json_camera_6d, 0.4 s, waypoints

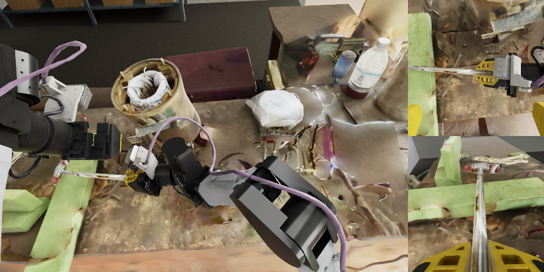R -198 108 678, -95 9 31, 12 -79 60, 13. L -226 16 494, 10 14 98, 99 -1 -10, 94. Camera 706, -6 -60 -80
{"right": {"position": [-0.198, 0.108, 0.678], "rotation": [-0.295, -0.605, -0.740, 0.119, -0.791, 0.600], "gripper": 0.013}, "left": {"position": [-0.226, 0.016, 0.494], "rotation": [0.000, -0.990, 0.142, 0.995, -0.015, -0.101], "gripper": 0.094}}

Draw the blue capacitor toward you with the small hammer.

{"right": {"position": [-0.138, 0.114, 0.669], "rotation": [-0.284, -0.605, -0.744, 0.099, -0.790, 0.605], "gripper": 0.000}, "left": {"position": [-0.226, 0.016, 0.494], "rotation": [0.000, -0.990, 0.142, 0.995, -0.015, -0.101], "gripper": 0.094}}
